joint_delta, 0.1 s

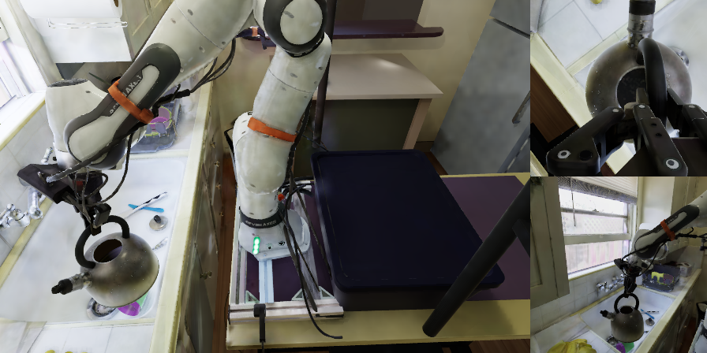R joints 9 -25 5 -157 22 141 122, 396 130 257, 12 24 -96, 83 -56 -4, 19. Camera -13 617 852, -1 -75 -67, -100 1 0

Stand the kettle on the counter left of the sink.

R525481532518519480543481
